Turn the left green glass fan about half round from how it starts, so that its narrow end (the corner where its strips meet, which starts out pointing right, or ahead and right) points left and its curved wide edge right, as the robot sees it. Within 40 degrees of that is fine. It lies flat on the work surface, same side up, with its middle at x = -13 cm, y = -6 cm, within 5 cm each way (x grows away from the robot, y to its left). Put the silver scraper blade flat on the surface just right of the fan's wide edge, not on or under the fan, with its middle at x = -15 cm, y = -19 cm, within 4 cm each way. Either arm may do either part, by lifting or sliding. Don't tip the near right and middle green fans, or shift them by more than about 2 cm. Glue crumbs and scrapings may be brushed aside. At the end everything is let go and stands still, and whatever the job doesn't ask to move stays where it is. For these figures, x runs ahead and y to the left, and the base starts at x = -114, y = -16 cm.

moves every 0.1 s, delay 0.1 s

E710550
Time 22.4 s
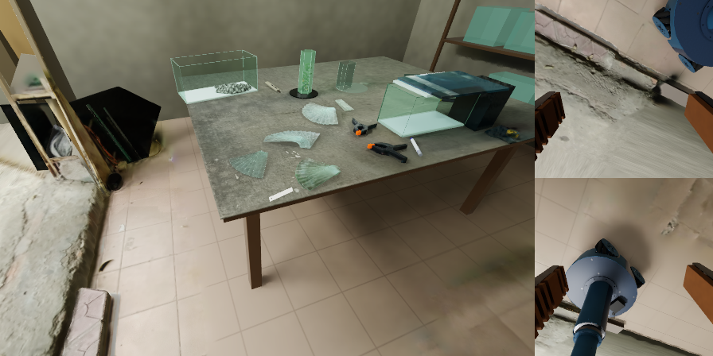C538 R621573269500600499573499432069 L378573275500600501573501432068 E504539

E710550
E668521
E598502
E529500
hold
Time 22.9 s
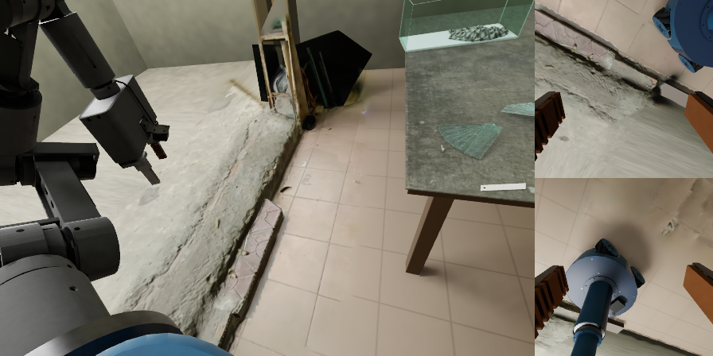C543 R618568184500600499514500401069 L433568343500600501514501401068 E542548

hold
B505498494
B509496488
B514495484
B517494483
B518493480
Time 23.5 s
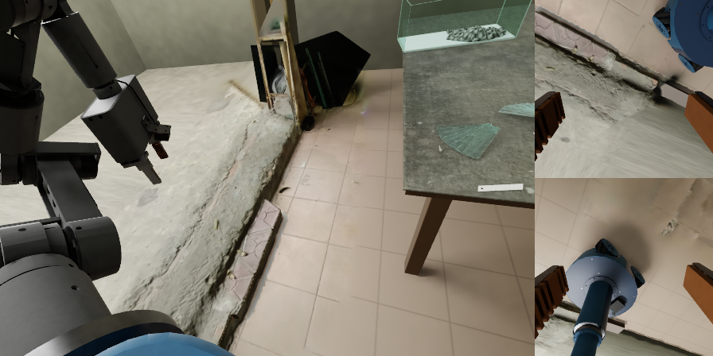C542 R616572183500600499512500401069 L434572345500600501512501401068 E542548

B518493480
B518493480
B519493480
B519493481
B519493481
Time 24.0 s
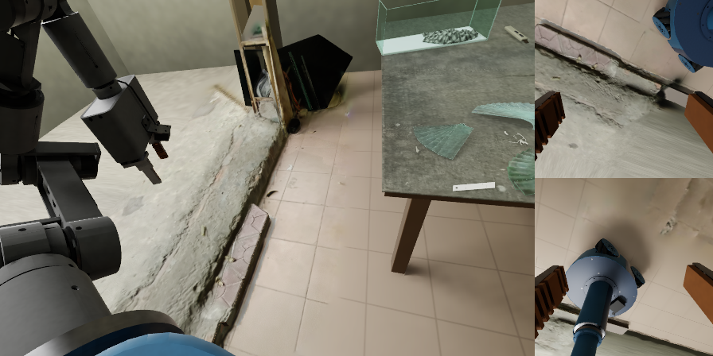C543 R616568183500600499513500401069 L433568343500600501512501401068 E542548

B518493481
B518493481
B518493480
B518493480
B518493480
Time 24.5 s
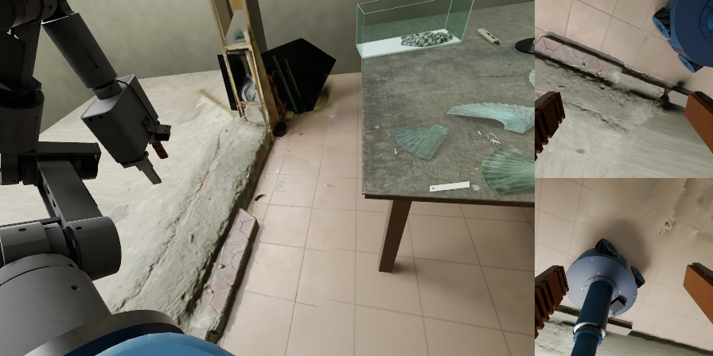C543 R615571183500600499513500401069 L432571344500600501512501401068 E542548

B518493481
B518493481
B519493481
B519493480
B519493480
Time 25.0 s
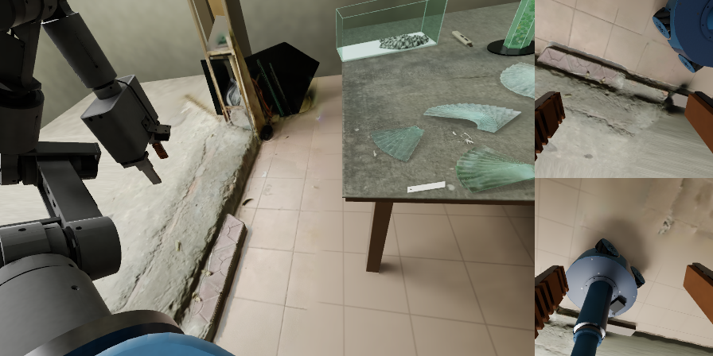C542 R616571183500600499513500401069 L433571344500600501512501401068 E542548

B519493480
B518493481
B518493481
B518493481
B518493480
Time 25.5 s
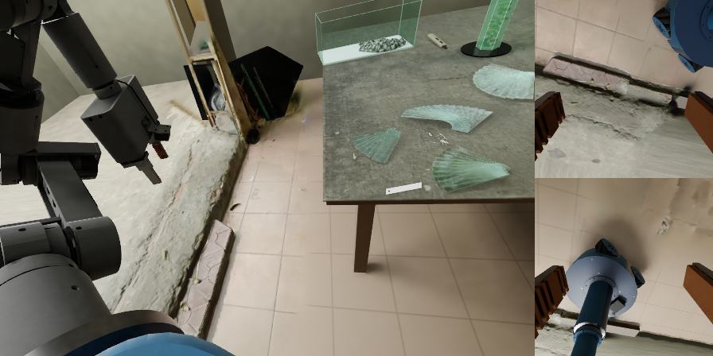C543 R616572180500600499512500401069 L435572343500600501511501401068 E542548

B518494480
B518494480
B518494480
B519493481
B519493481
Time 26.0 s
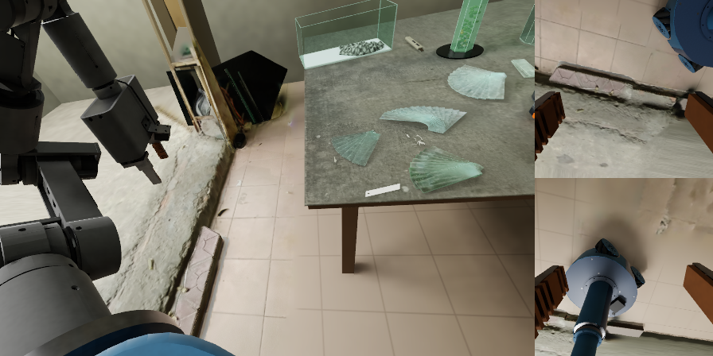C543 R610571181500600499512500401069 L428571343500600501512501401068 E542548

B519493481
B519493481
B518493481
B518493480
B518493480
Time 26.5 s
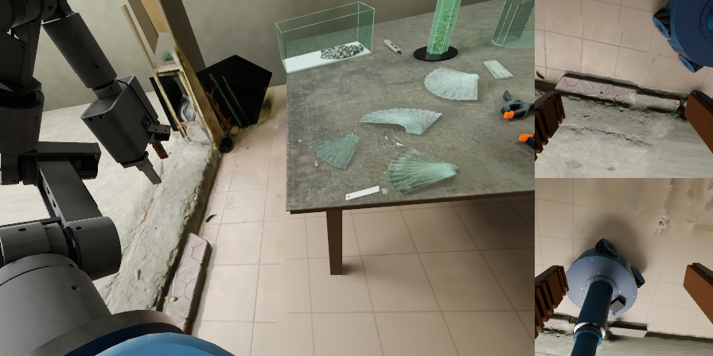C543 R615570182500600499512500401069 L433570344500600501512501401068 E542548

B518494480
B519494480
B519494481
B519493481
B519493481
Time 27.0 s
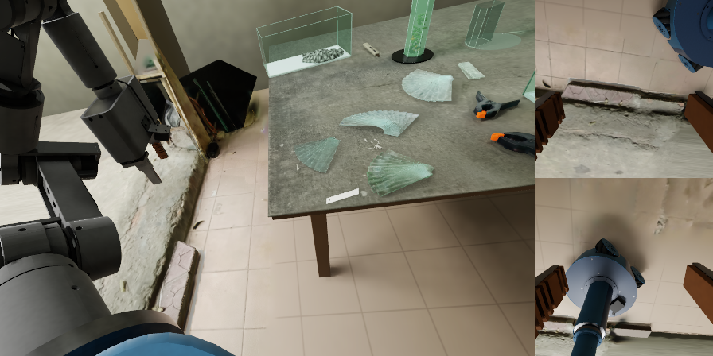C543 R615573184500600499513500401069 L432573345500600501512501401068 E542548

B518493481
B518493480
B518494480
B518494480
B519494480
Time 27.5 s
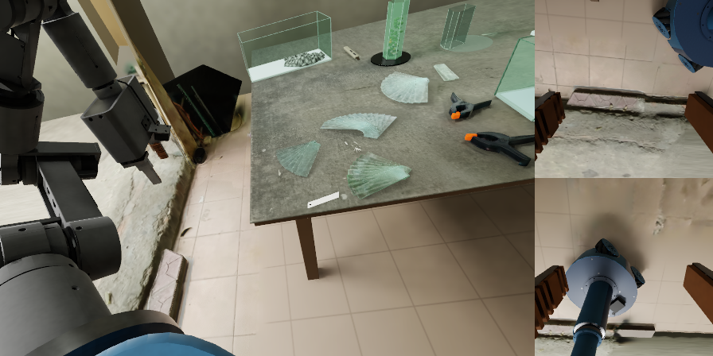C542 R617570187500600499512500401069 L435570349500600501512501401068 E542548

B519493481
B519493481
B519493481
B518494481
B518494480
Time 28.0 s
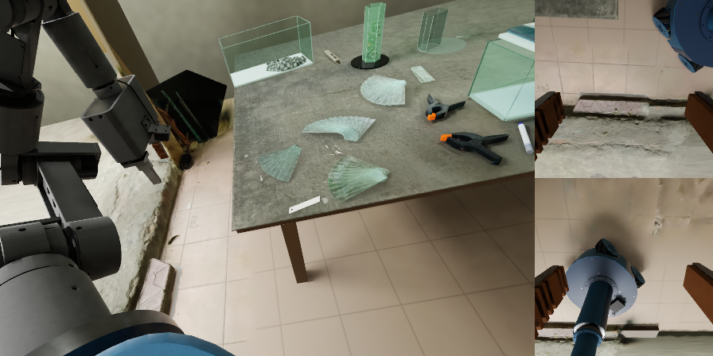C542 R614572179500600499512500401069 L432572341500600501512501401068 E542548

B518494480
B518494480
B519493480
B519493481
B519493481
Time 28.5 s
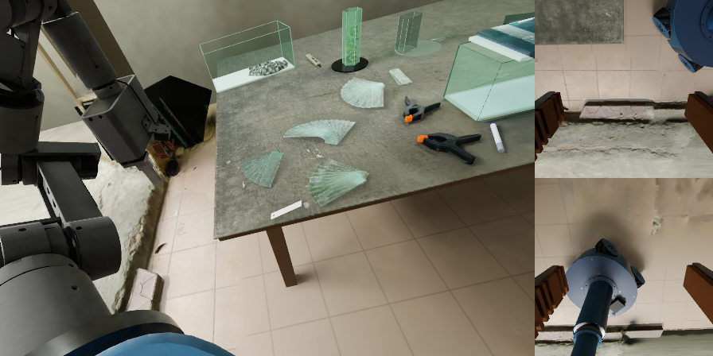C543 R614570183500600499512500401069 L432570345500600501512501401068 E542548

B519494481
B518494481
B518494480
B518494480
B518494480
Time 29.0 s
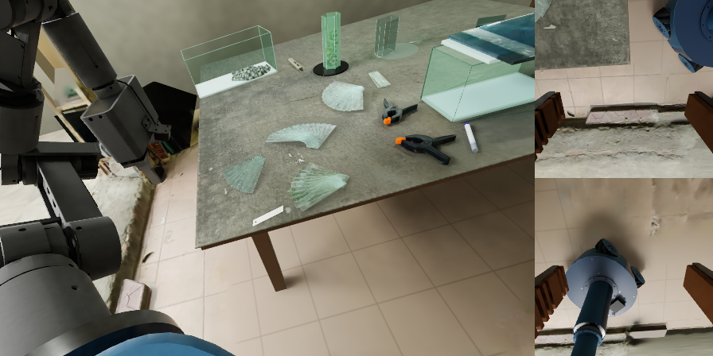C543 R615572181500600499512500401069 L434572344500600501511501401068 E542548

B519494480
B519494481
B514495486
B509497492
B505499496
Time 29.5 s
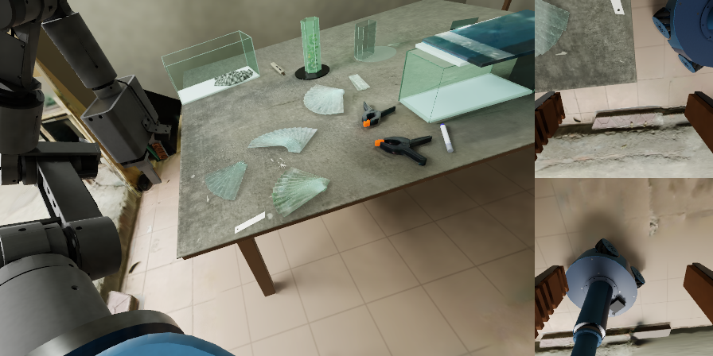C544 R616570185500600499513500401069 L433570345500600501513501401068 E542548

hold
hold
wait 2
L503500502499499499500
L510501509498495498500
L519502518496491497500
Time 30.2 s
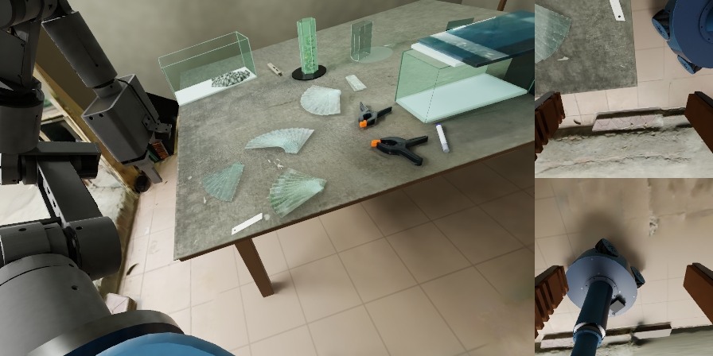C543 R612575185500600499512500401069 L431575348502600500514500401068 E542548

L526505527494486496500
L531511537494482495500
L533518547494479495500
L532527555495476497500
L528538560496474500500
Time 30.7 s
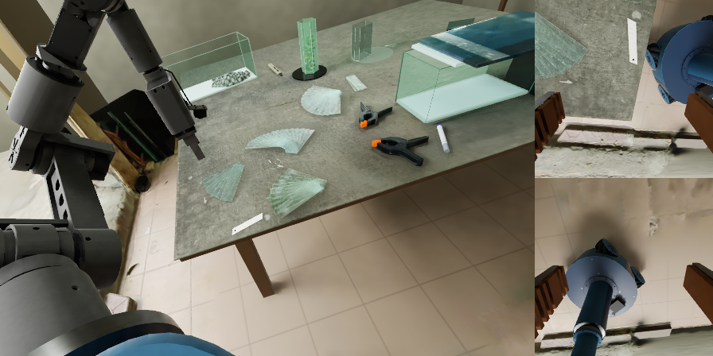C542 R612575185500600499512500401069 L446581367512599492543488411068 E542548

L521548563497474502500
L512556562499475504500
L502561558501477506500
L493561551502479507500
L487557542502482507500
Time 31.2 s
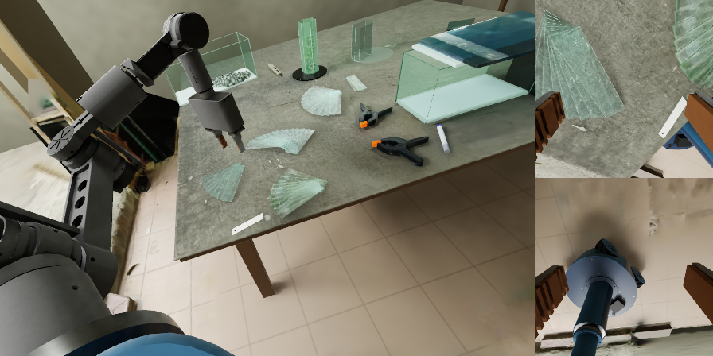C542 R612575185500600500512500401069 L453608399509599495579490440068 E542548

L485549532502487507500
L486538522502491506500
L491522512502494504500
L496508504501498502500
hold
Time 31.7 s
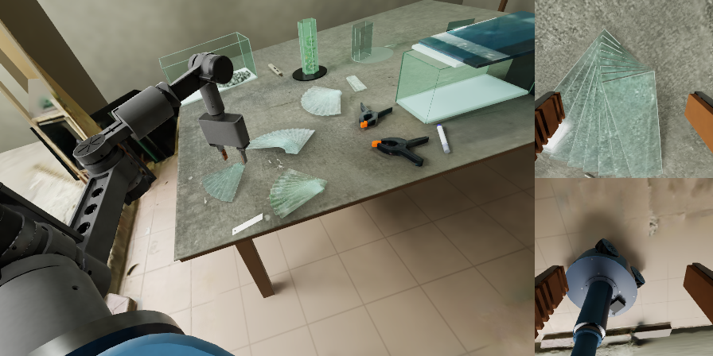C542 R612575185500600500512500401069 L447627412500600500590500457068 E542548

hold
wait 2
L501503499
L501507499
L500508499500501500500
L500507499
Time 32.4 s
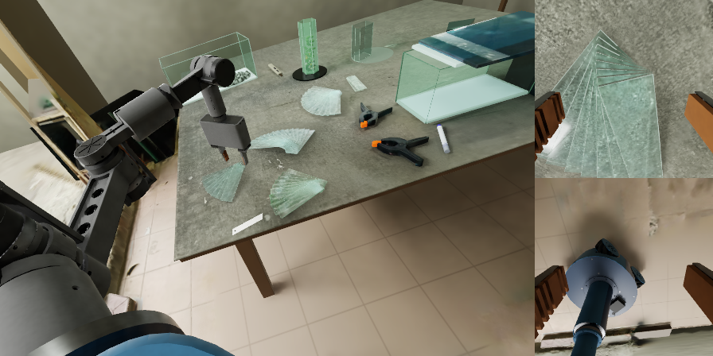C542 R612575185500600500512500401069 L447629412500600500590500456068 E542548

L500507500
L500505500
L500504500
L500505500
L500505500
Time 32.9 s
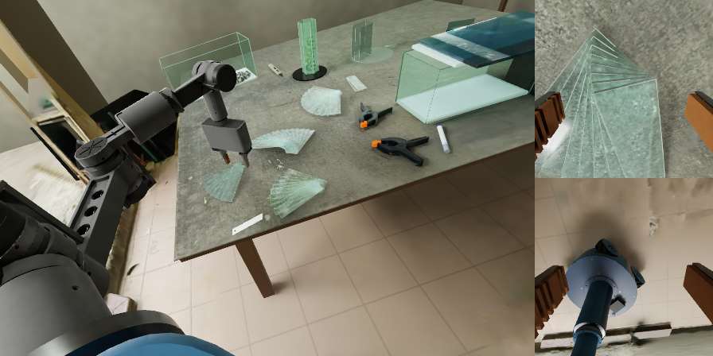C542 R612575185500600500512500401069 L447632412500600500590500455068 E542548

L500504500
L500504500
L500503500
L500502500
L500503500
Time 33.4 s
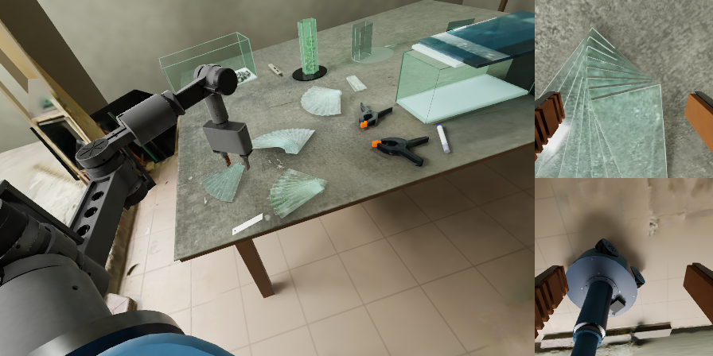C542 R612575185500600500512500401069 L447634412500600500590500455068 E542548

L500503499
L500503499
L500502500
L500502501
hold
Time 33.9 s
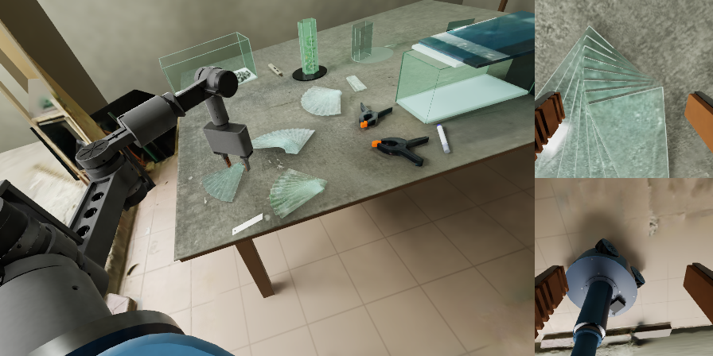C542 R612575185500600500512500401069 L447635412500600500590500455068 E542548

L500502500
L500503500
L500502500500501500460
L500500500500501500460
L500500500500500500460
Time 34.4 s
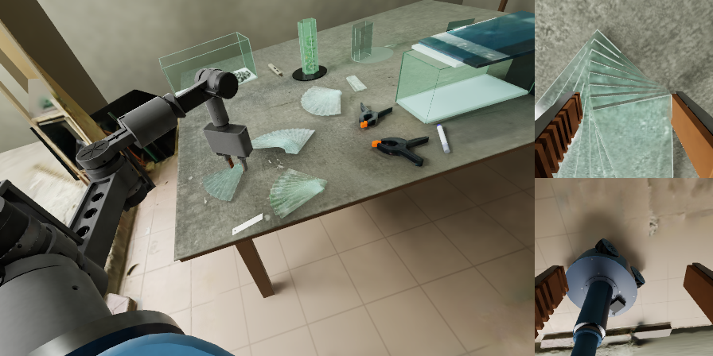C542 R612575185500600500512500401069 L447636412500600500589500455048 E542548

L501500500500500500460
L501500500500500500460
L500498500
L500496500
L500497500
hold
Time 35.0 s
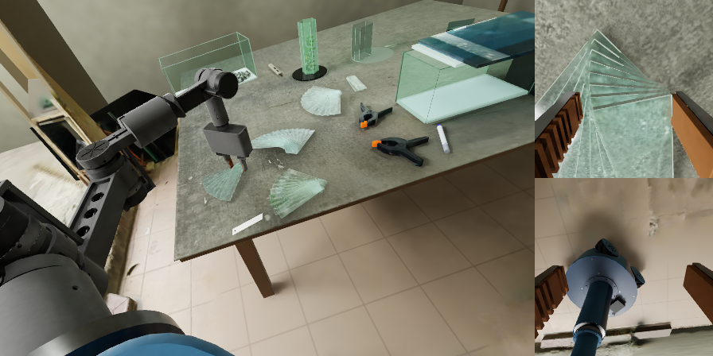C542 R612575185500600500512500401069 L447636412499600500589501455048 E542548

hold
hold
L498500500500496500490
L496500501500492500490
L494500503500487500490
L492500504500482500490
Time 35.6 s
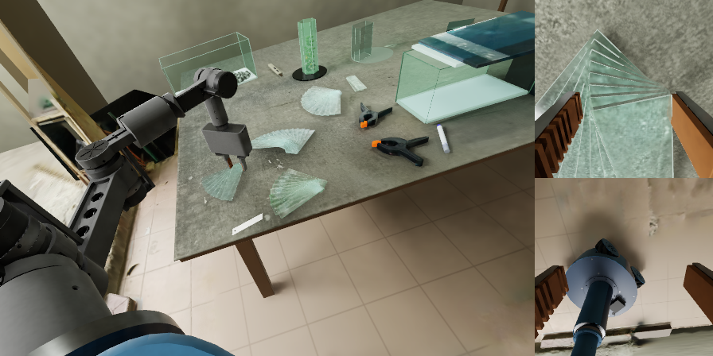C542 R612575185500600500512500401069 L446635412499600500593501463048 E542548

L490500503500481500490
L490500502500482500490
L489500502500482500490
L489500502500481500490
L489500501500481500490
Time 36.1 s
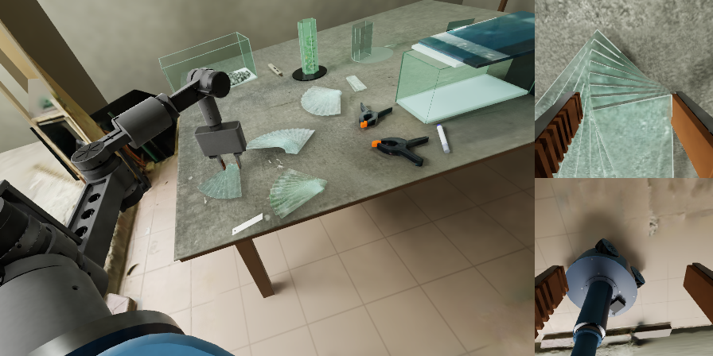C542 R612575185500600500512500401069 L441635413499600500600501498048 E542548

L489500500500482500490
L488500500500482500490
L488500499500482500490
L488500499500482500490
L488500499500481500490
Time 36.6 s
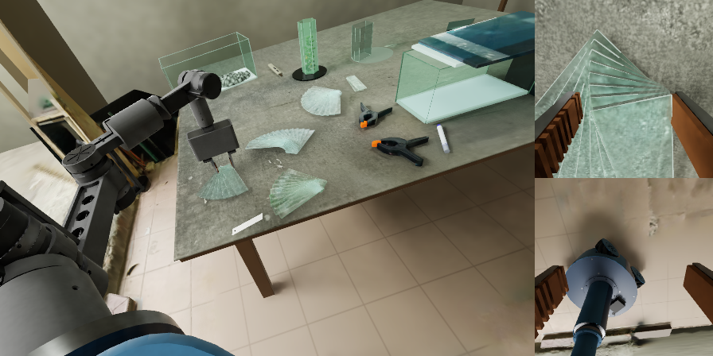C542 R612575185500600500512500401069 L435635413499600500594501533048 E542548

L488500498500481500490
L488500497500482500490
L488500497500482500490
L489500498500482500490
L489500497500481500490
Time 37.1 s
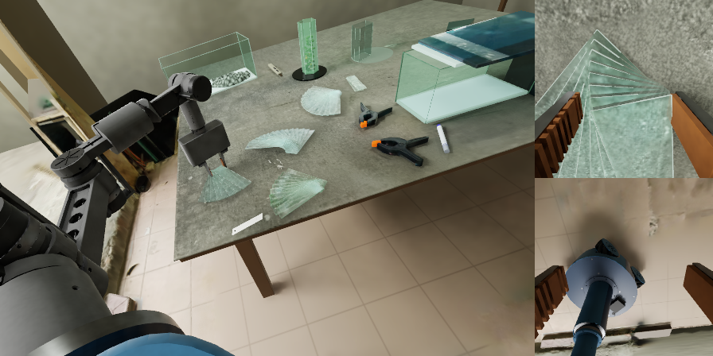C542 R612575185500600500512500401069 L428635412499600500575501567048 E542548

L489500497500481500490
L489500497500482500490
L490500496500482500490
L490500496500482500490
L490500497500481500490
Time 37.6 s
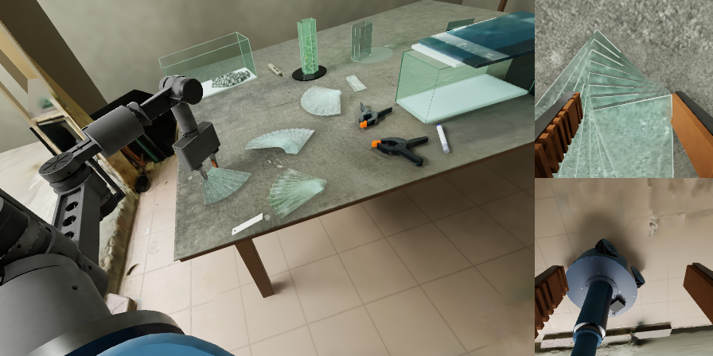C542 R612575185500600500512500401069 L423635410499600500549501587048 E542548

L491500496500481500490
L492500496500482500490
L492500496500482500490
L492500496500482500490
L493500496500482500490
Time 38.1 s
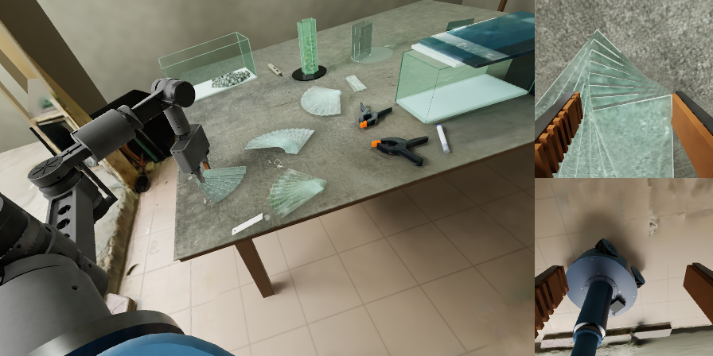C542 R612575185500600500512500401069 L418635408500600500516501599048 E542548

L494500496500481500490
L495500497500481500490
L496500497500482500490
L497500497500482500490
L497500497500482500490
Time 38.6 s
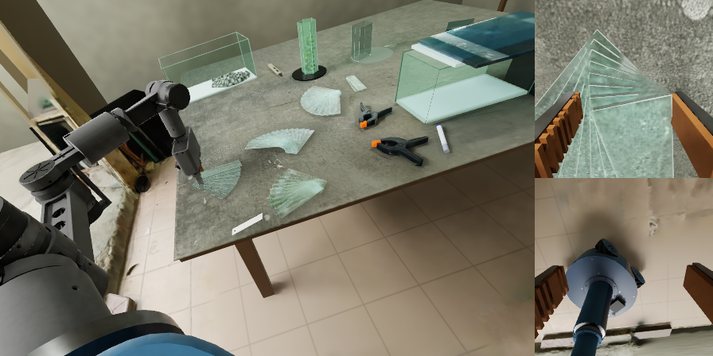C542 R612575185500600500512500401069 L415635406500600500480500598048 E542548

L498501497500482500490
L499502497500481500490
L500502497500486500490
L500502498500490500490
L500501500500495500522
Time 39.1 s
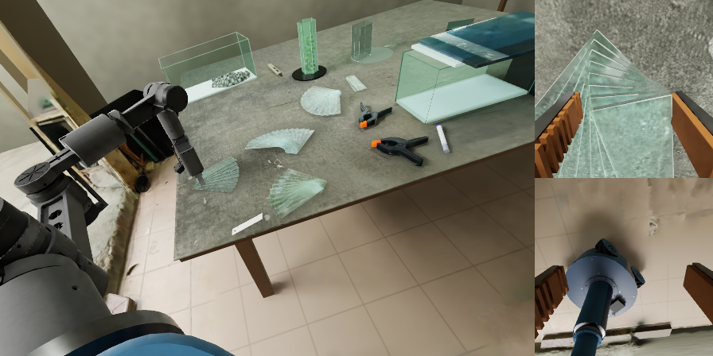C542 R612575185500600500512500401069 L415636405500600500451500587048 E542548

L500500500501499500522
L500500500500500500514
hold
hold
hold
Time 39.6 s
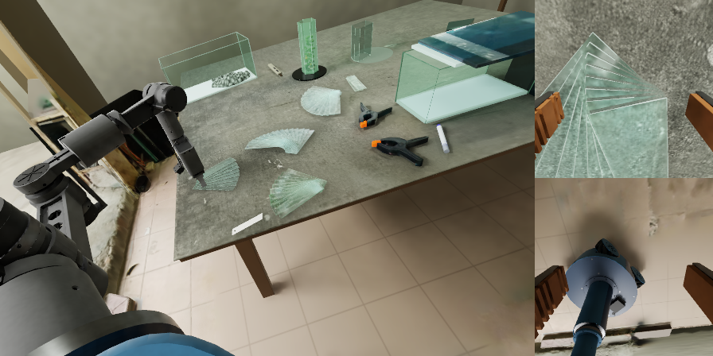C542 R612575185500600500512500401069 L414636405500600500448500585069 E542548

L500495500
L500491500
L500488500
L500486500
L500492500
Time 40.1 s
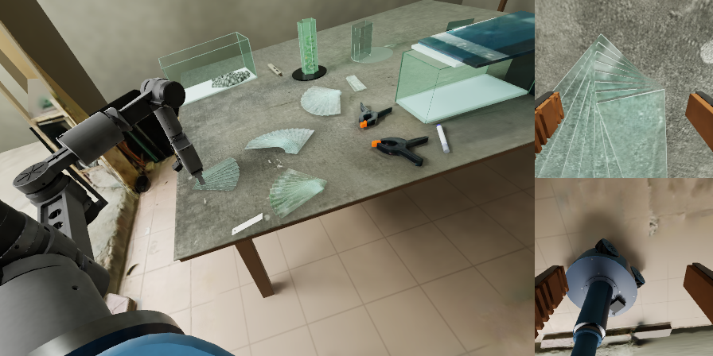C542 R612575185500600500512500401069 L414632404500600499448500585069 E542548

L500492500
L500488500
L500492501
L500498501
hold
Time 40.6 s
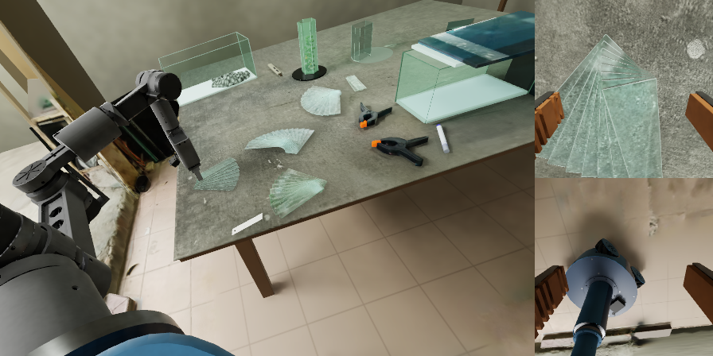C542 R612575185500600500512500401069 L414628404500600499448500585069 E542548

hold
L501499500
L503499499501503500500
L505500498501507500500
L507500497500510500500
L509500496500513500500
L511500495500516500500
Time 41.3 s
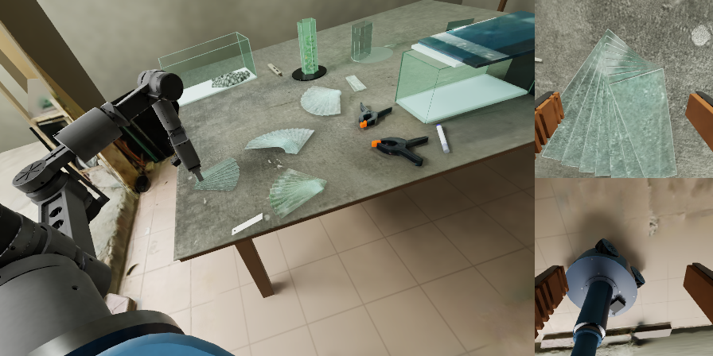C542 R612575185500600500512500401069 L416628404500600500458500591069 E542548

L512500493500519500500
L514501492500522500500
L516501491500524500500
L517500490500525500500
L517500489500527500500
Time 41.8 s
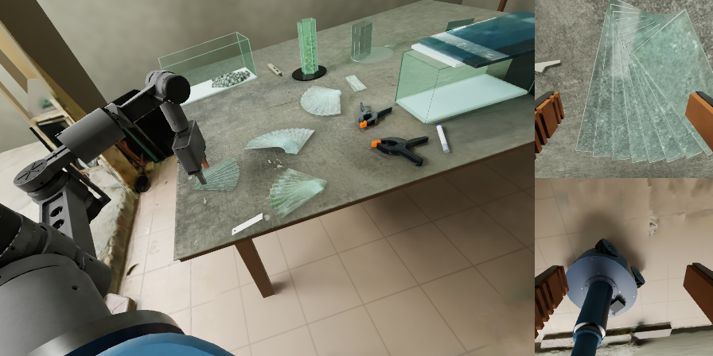C542 R612575185500600500512500401069 L424628400500600500498500600069 E542548

L518501488500529500500
L519501486500530500500
L519501485501532500500
L519501484501533500500
L519501483500533501500
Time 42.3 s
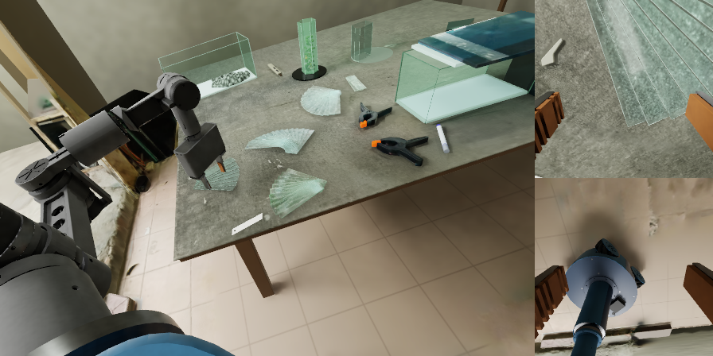C542 R612575185500600500512500401069 L435628392500600501559499581069 E542548

L518501482500534501500
L518501481500534500500
L517501481500534500500
L516501480500535500500
L516501479500534500500
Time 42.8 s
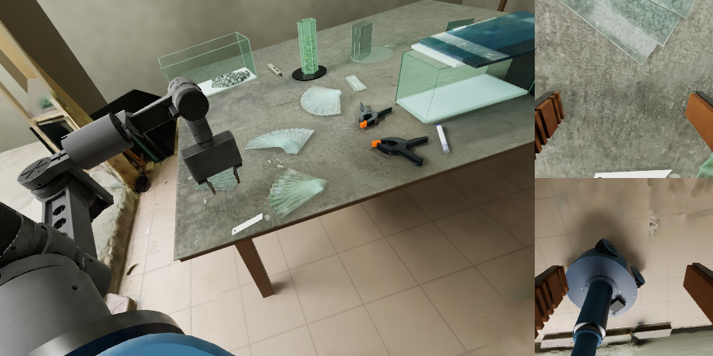C542 R612575185500600500512500401069 L443629383500600501594499534069 E542548

L515502479500533500500
L513502479500533501500
L512501479500532501500
L511501480500531500500
L510502480499530500500
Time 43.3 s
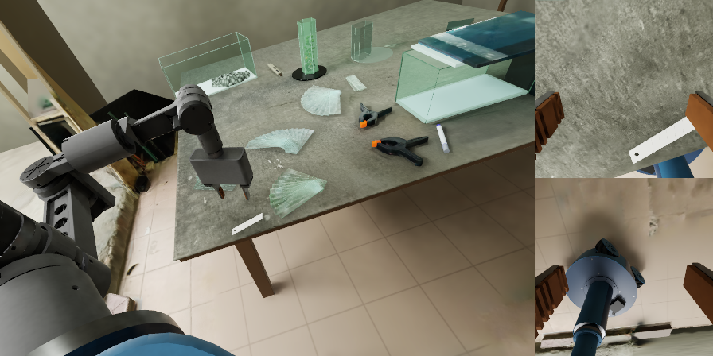C542 R612575185500600500512500401069 L450629372500600501596500472069 E542548

L509502481499528500500
L508501482500526500500
L507501483500524500500
L506501484500522500500
L505501486500519500500
